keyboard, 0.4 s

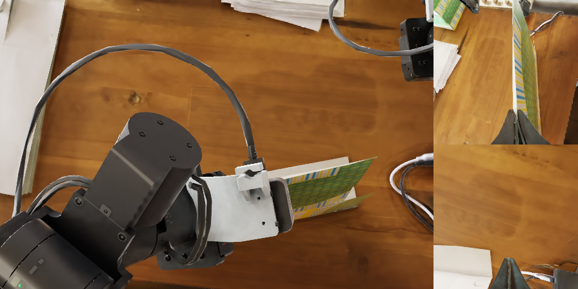R 240 812 256, -24 97 4, 96 24 14, 0. L 15 644 79, 58 76 30, 21 21 -95, 2. Camera 951, 0 98 19, 100 0 0

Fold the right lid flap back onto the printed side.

R> a7 f16 w9 k3 j3 L> a9 f11 w55 x2
